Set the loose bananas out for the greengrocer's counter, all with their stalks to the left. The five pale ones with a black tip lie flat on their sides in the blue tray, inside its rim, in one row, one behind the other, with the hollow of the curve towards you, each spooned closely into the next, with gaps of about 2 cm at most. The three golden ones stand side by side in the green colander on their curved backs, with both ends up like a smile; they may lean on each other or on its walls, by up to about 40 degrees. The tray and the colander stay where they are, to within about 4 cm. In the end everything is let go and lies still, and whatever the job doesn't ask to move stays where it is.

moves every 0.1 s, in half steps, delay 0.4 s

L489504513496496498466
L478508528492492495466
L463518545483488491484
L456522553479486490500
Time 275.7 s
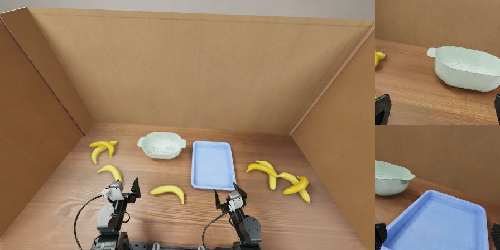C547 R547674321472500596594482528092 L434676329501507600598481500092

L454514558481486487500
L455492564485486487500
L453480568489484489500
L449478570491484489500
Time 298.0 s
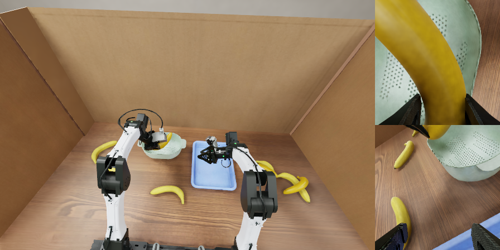C547 R524680366413546519537536586057 L462689387542589521516515403039

R587542514517490455500 L483510539510504523490
R587542512511492455500 L485512537508504523490
R589544511507492455500 L485512537508504523490
R589544509503494456500 L485512539510504523490
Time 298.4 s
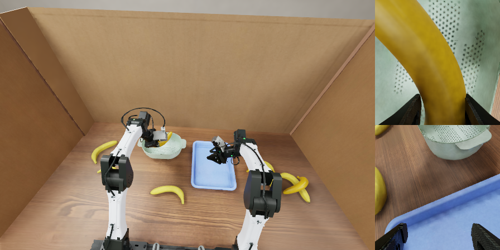C547 R537683367425562522539515591057 L460691392533591524512521403039

R591546507499494454500 L483514537510502523490
R591544505497494456500 L483514535510502523490
R591544507495494456500 L485514535510502521490
R593544505493494456500 L484516533510502521490
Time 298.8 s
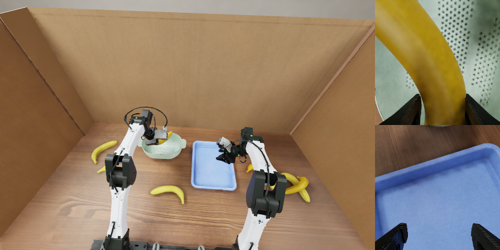C547 R551685368441577525537499593057 L458693398524593526507526404039

R592546503491494457500 L486518533510502521490
R592544501489494457500 L486518533510502521490
R592544501487494459500 L489518535510502521490
R592544501485492461500 L488518533509502519490
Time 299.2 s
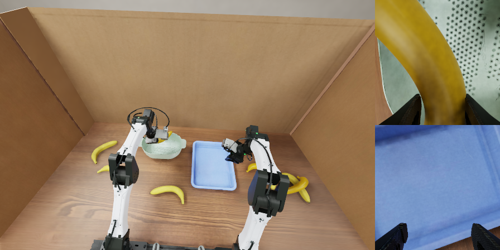C547 R564688369461589524534490594057 L456695401516594529502529404038

R592544501485492461500 L490518531511502519490
R592544499483490461500 L490520525509502515490
R592542497481490463500 L491526515505500514490
R592542497481490465500 L490538505499500512490
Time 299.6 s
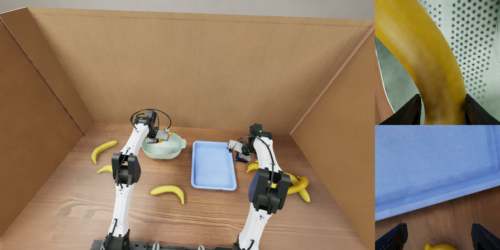C547 R578691369481596521528485595057 L455699405508595531497532405038

R594544497481488465500 L492540503499500512490
R586550496482488469500 L494536504501500510490
R574552495482490475500 L496532500499498508490
R562552493483492481500 L496522498499498508490
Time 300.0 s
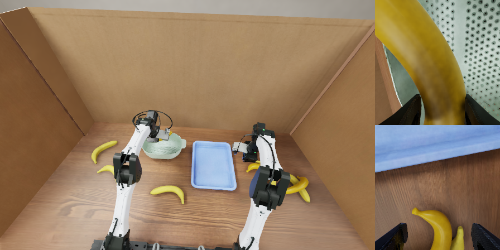C547 R591693370500599515520485597057 L454700408503593536494537407039

R552546498487492485500 L496516502500498506490
R544542501489494489500 L498518500
R536540501489496491500 L498516500
R528542502492496495500 L498516498
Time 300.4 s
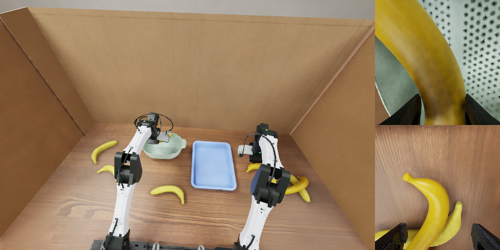C547 R602697369514599509513489599057 L453704409501593537492537407039

R522544502492498499500 L498512500
R518546499492500501500 L498514500
R516550497492500501500 L498512500
R514546497492500501500 L498510500
